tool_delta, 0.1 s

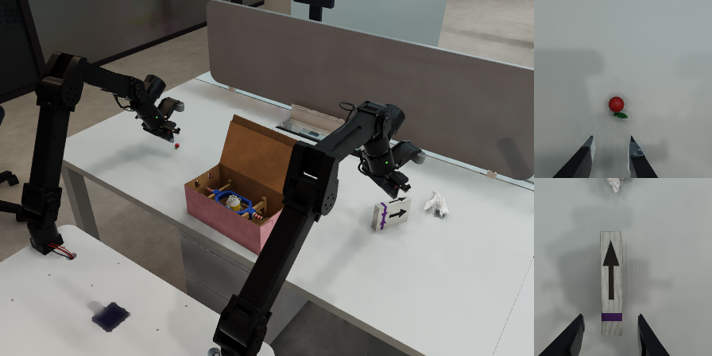R 300 716 965, 35 92 16, 41 0 -91, 39. L -314 783 1336, 28 88 39, 81 1 -59, 26. Camera 833, 0 57 82, 100 0 0

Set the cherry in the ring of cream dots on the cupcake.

R500500500500500500501 L509499495500503499501
